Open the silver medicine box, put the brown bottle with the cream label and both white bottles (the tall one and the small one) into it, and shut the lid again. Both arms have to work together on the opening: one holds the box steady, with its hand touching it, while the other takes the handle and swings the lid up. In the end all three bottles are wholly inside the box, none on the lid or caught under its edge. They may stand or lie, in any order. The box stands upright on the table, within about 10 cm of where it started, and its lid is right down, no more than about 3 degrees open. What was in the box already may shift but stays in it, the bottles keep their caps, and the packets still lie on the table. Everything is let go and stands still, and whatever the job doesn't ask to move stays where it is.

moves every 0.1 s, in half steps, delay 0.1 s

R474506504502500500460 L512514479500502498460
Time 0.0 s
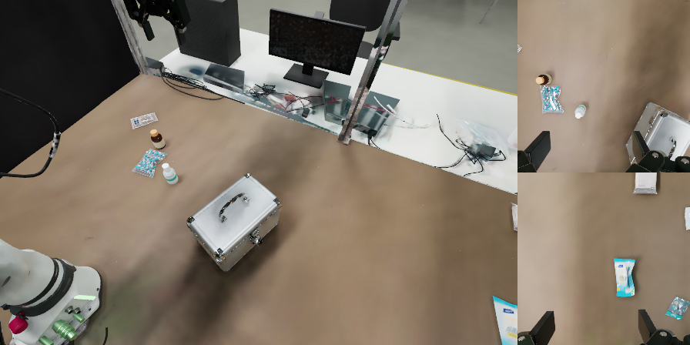C554 R668586287494600496590503456088e615535186 L446578403503600502594497465088e381534303

R447514508502500498460 L523528458498506498460
R401526517504500498460 L542552419498512496460
R360534520508500497460 L558570386497516492472
R328540516510500495460 L566582356495522488488
R315542507513500493460 L565588342495526488500
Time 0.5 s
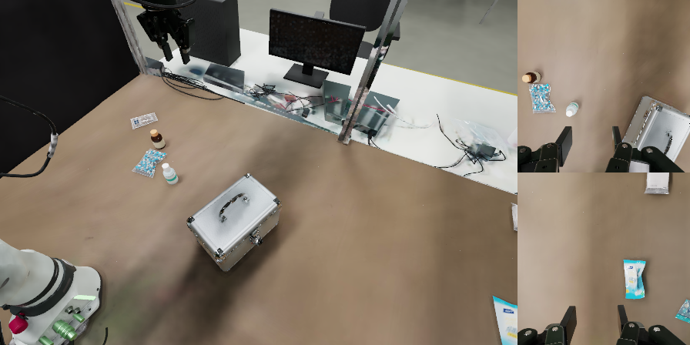C554 R652590293495600498591503458036e612534183 L455588392505600499591495459044e379533298

R314546499515500493464 L559590338495528486500
R318550495517500493480 L557592340495532486500
R324552494519500493491 L557592342493532485500
R326554494519500491500 L557592346493532485500
R328556494519500491500 L561592348493530485500
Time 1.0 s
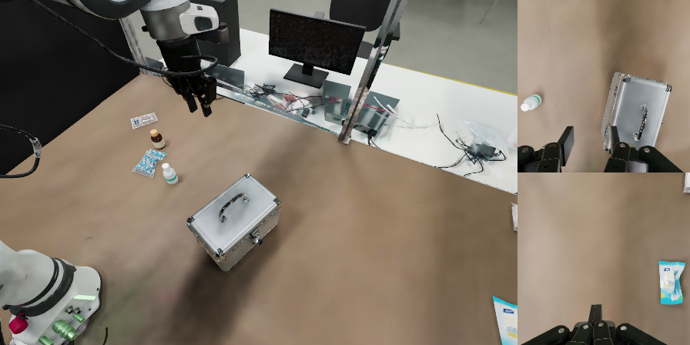C554 R620598298499600506591503460000e603531175 L467604366510599492582487445044e376531287

R330556494521500491500 L560592352493530487500
R336558493523500490500 L555602370495526488500
R342558491523500488500 L550610387495524490500
R347560487523500486500 L534602422497516492500
R347560485525500486500 L524590450496510494500
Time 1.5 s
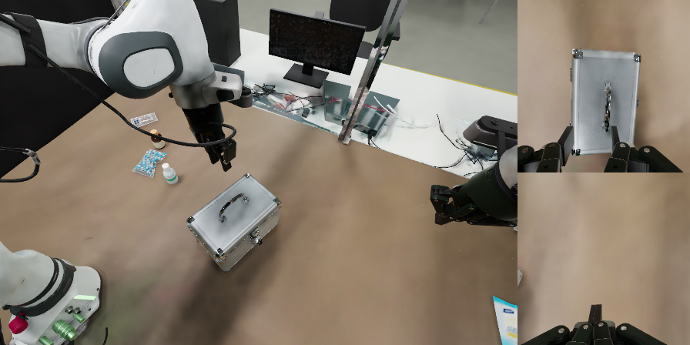C554 R585610300503598518592504461000e597530169 L479624341513598485571480432044e375530282

R347562485527498486500 L516556477498504494500
R349564485529498486500 L513528491498502494500
R347566485529498486500 L512506495498502494500
R345568487529496488500 L510496495498504494500
R340572491529496490500 L510494495498504494500
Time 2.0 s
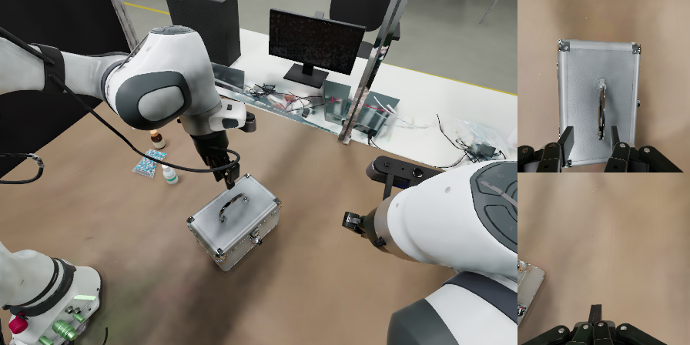C554 R551624297513592536593501463000e592531171 L480634337513598485570480431044e377531283

R336574493529496492500 L510494495498502494500
R334576494529494492500 L508496495
R328574496528494494500 L504496496
R324572498526494494500 L502498496
R324570500526498494500
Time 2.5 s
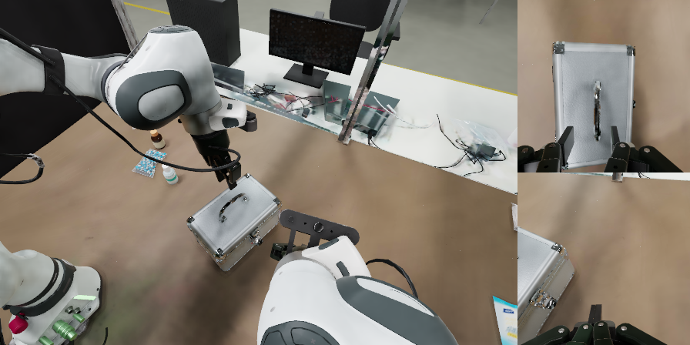C554 R523636294518582554595501467000e589534183 L482633336515597484569478431044e377531283

R322570500527498492500
R320570499529498492500
R322572500529498492500
R324574500529498492500
R326574500529500492500
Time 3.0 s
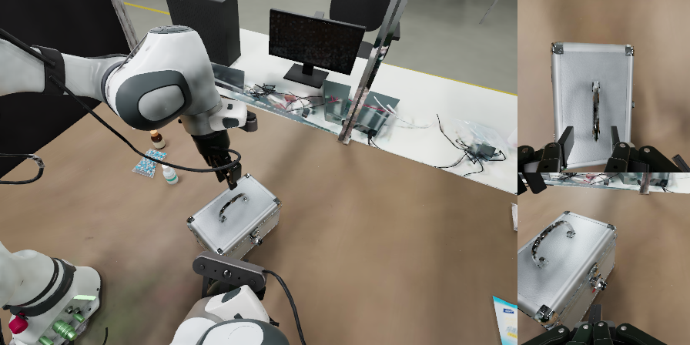C554 R488651289520569570596501472000e573550204 L482633336516597484569477431044e377531283

R326572500531500492500
R331572504529500492500
R339574509527500492500
R373574535523502494500
R405574562520504495500
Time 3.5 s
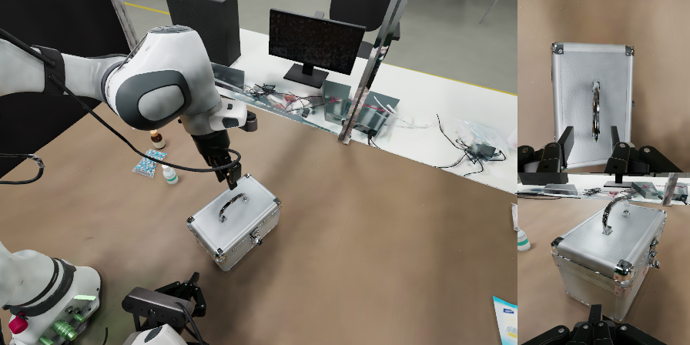C554 R458666287521555581597500475000e550572210 L482633336516597484569477431044e377531283

R450564581514504497500
R480552589508504499500
R493526568
R491504541
R485492519
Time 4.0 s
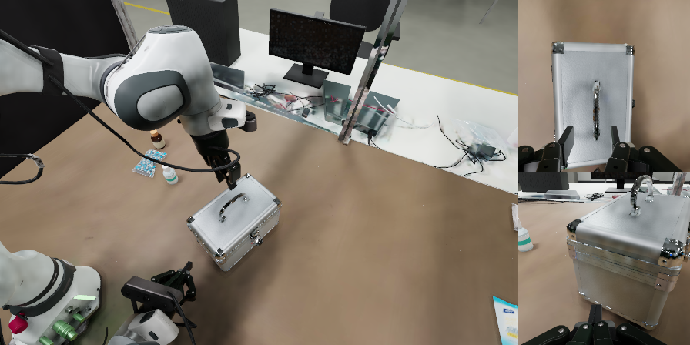C554 R454677298524551582596500471000e541590211 L482633336516597484569477431044e376531283

R483488507
R486490503
R486494501
R488494501
R492498499
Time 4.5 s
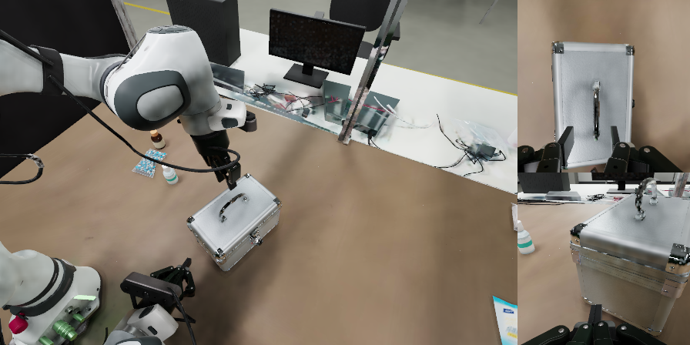C554 R452675299524551583596500472000e540591211 L482633336516597484569477431044e376531283

hold
hold
hold
hold
hold
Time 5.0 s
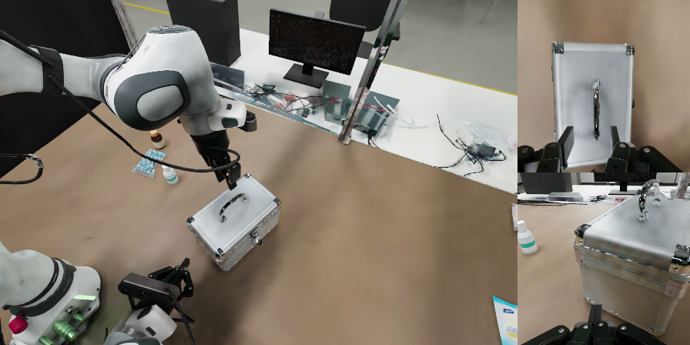C554 R452676299523550583596500473000e540591211 L482633336516597484569477431044e376531283

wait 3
R509508515 L502522496
R516518531 L507544492
R525526546 L509564487502502502500
R528532552 L513572485
R529530550 L517568485
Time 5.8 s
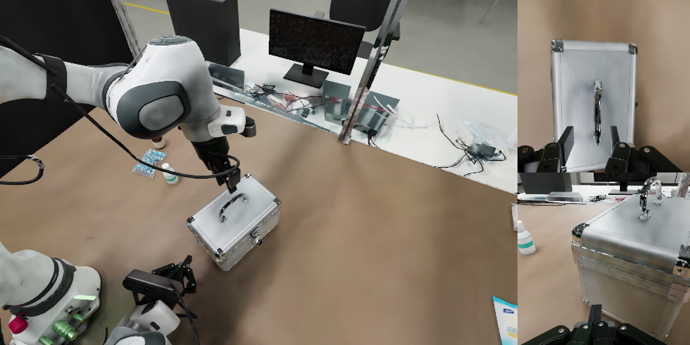C554 R453677303523550583596500473000e541593212 L482638335516598485569478431044e377531283

R523526542 L517558489
R516518529 L517544493
R512512523 L514536495
R511508519 L514530495
R511508519 L512528495
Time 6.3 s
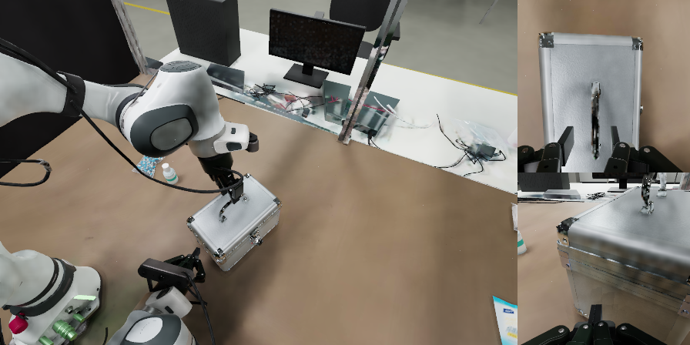C554 R457682309523550583596500473000e542596214 L483647333516598485568478430044e380531286

R513508519 L512526495
R513510521 L513528493
R513510521 L513528493
R511510519 L513524493500500502500
R509506515 L512518495
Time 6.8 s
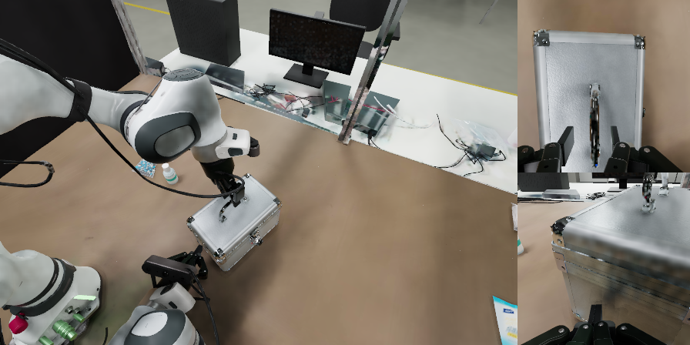C554 R458683311523550583596500473000e542597215 L483651333516598485568478430044e382531287

R507504511 L510514497
R506502506 L510510497
R508502507 L510508499
R508502507 L510508499
R508502507 L508508499
R508500507 L508506501
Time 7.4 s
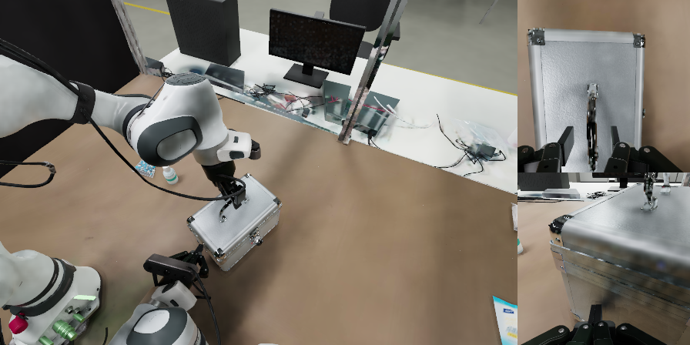C554 R458684312523550583596500473000e542597215 L484652332515598485568478430044e382532288

R508500507 L506502502
R508500505 L504498506
R506500502 L502496506
R504500500 L500498506
L496500506
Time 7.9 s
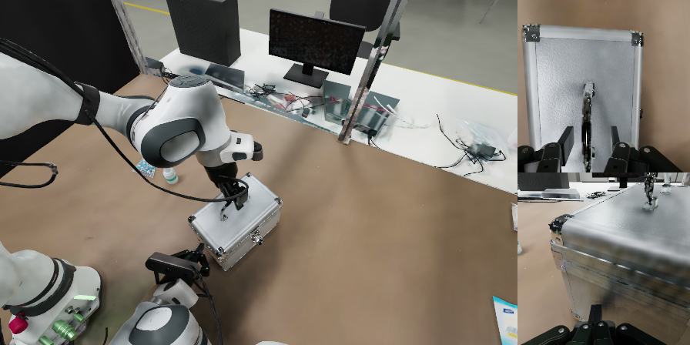C554 R459684313523550583596501473000e543597215 L485652332516598484568478430044e383532289

L494500504
L494500502
L496500500
hold
hold
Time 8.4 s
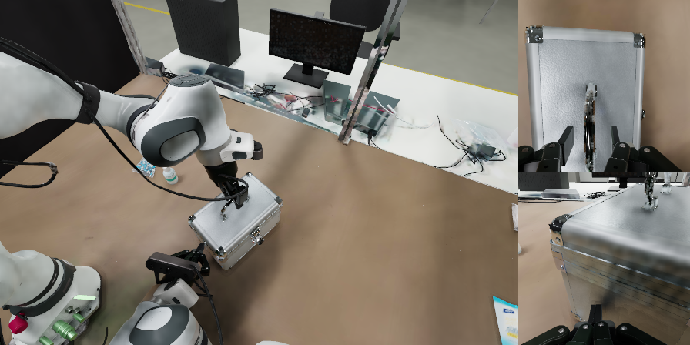C554 R459684313523550583596501473000e543597215 L485652332515598485568479430044e383532289

hold
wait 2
L496498502500500502460
R502500498 L496498504500500502460
R504498500 L498498502500500500460
R504498502 L500498502500500500472
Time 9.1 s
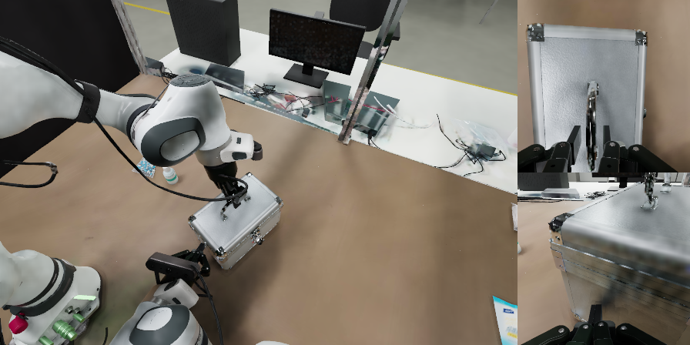C554 R459684313523550583596500473000e543597215 L484652332514598485569479430012e383532289

R504498502 L500498500500500500488
R504496502 L500498500500500500488
R506496502 L498492502498500498488
R506496504 L496486506
R506496504 L491478509496500496490
R506496504 L485468513494500494490
R506496504 L479460519491500489490
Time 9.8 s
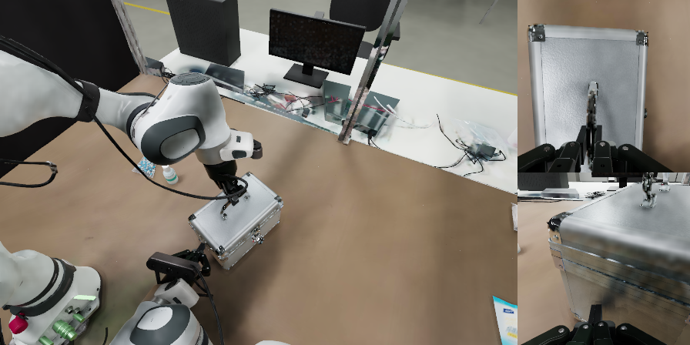C554 R459684313523550583596500473000e543597216 L484652333514598485569479431012e383532289

R504496502 L473452520487502485490
R502496500 L464446524483502481490
R500496500 L460444527480504477490
R500496500 L454446533476504472490
L449452535472504468490
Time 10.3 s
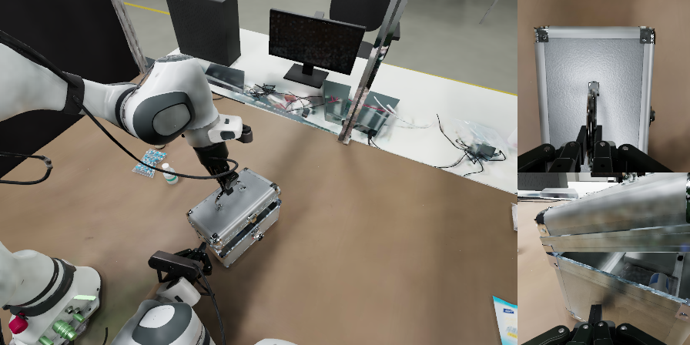C554 R460684314523550583596500473000e543597216 L479646340522595476568467434012e380531289

L447462538468502464490
L445470542467502460490
R502500502 L445482542465502457490
L449490543465502455490
R504500504 L455502539465502455490
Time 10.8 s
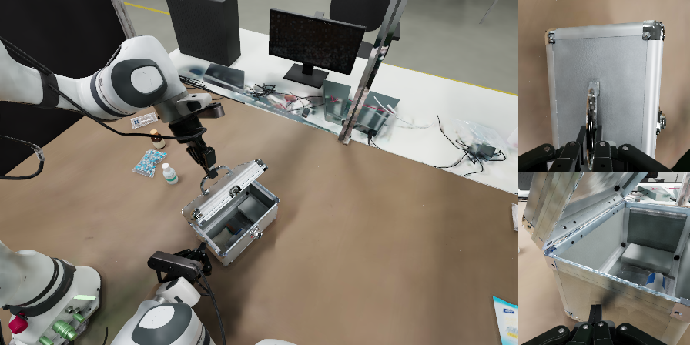C554 R460684313523550583596500473000e543596216 L468642349538583459560445443012e377531292

R506500504 L463510540467504458490
R506500504 L480508527476504466490
R506502504 L486514523478504470490
R506502504 L493516520482504473490
R504502504 L497518518484502473490
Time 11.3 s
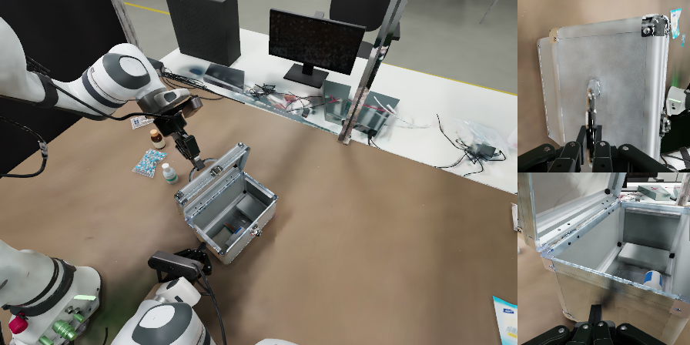C554 R460684314523550583596500473000e543596216 L459643356552565445548424456012e379534303

R504502504 L497520518486502475490
R504502504 L497520516488500475490
L499520514490500477490
L501520512491500479490
L506516506493500483490
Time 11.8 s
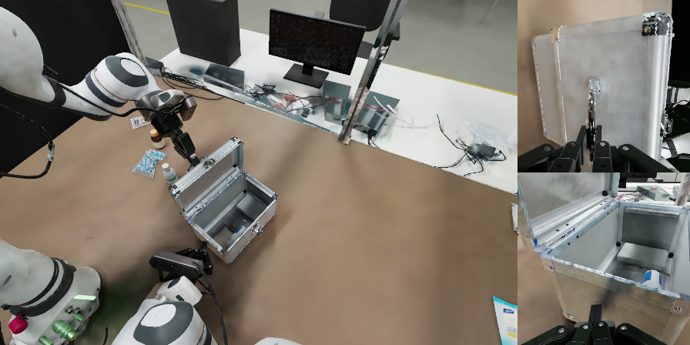C554 R461684314523550583596500473000e544596216 L456646360557555439541417463012e381537311

L508516505495500484490
L508518503493500483490
L508518505493498481490
L510516503495498484490
L512514501497498486490
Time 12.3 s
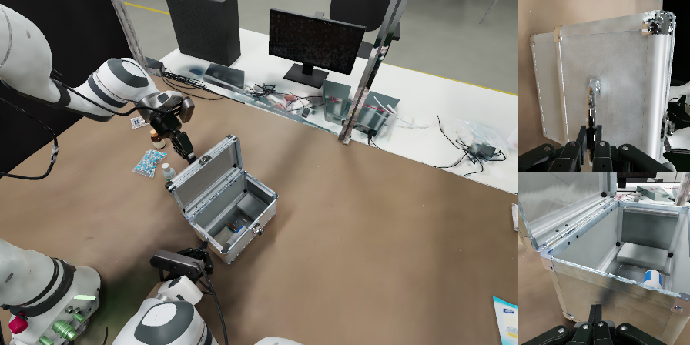C554 R461684314523550583596500473000e544596216 L455647361558551437538414466012e381538315

L514512497499498488490
L516510495501498488490
L517508493501498488490
L517508493501498488490
L517508493501498488490
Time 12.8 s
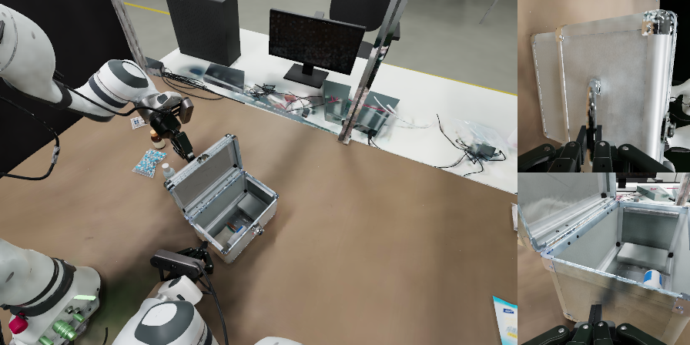C554 R461684315523550583596500473000e544596216 L454648362559549436536413467012e382539317

R496500498 L514508495503498490490
R494500498 L510506495502498494490
R494500496 L508504497
R494500496 L506504496
R494500496 L506502498
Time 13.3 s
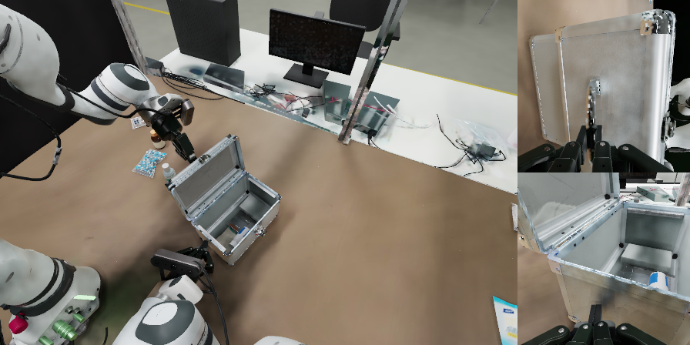C554 R461684315523550583596500473000e544596216 L456648361561546436534411468012e382540318

R494500496 L504502498
R494500496
R496500496
R496500496
R496500496
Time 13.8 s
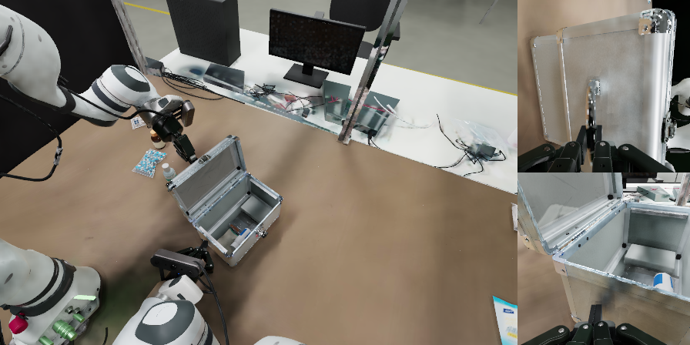C554 R461684315523550583596500473000e544596216 L456649361562546436533411467012e383540318

R496500496 L500496502
L500496502
L500496502
L500496502
L500496502
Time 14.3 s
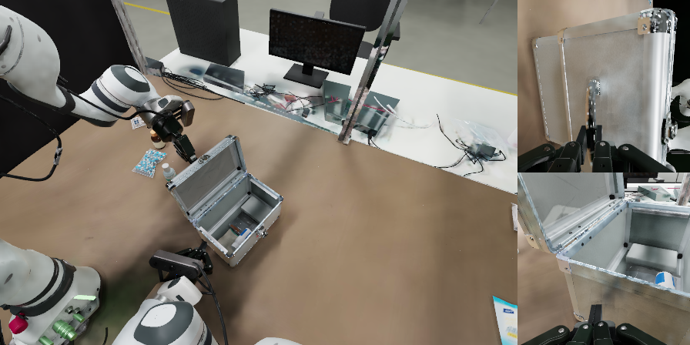C554 R460684314523550583596500473000e544596216 L456649361562547437533412467012e383540317

L500496502
L500496502
L500496502
R491490479500500500540 L500496502500500500538
R481482457500500500540 L500496502500500500538
R481470426496500500540 L485486517500500500538
